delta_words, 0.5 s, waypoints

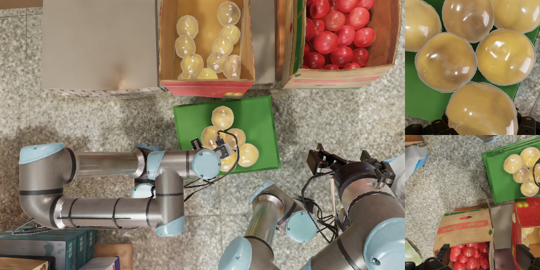R 235 691 12, 8 89 45, -99 1 16, 87. L -99 1107 -5, -14 99 5, 40 10 -91, 74. Camera 1205, -9 99 7, 100 9 0

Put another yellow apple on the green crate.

R open 1 L left 2 down 5 near 2 tipaway 0 close 40
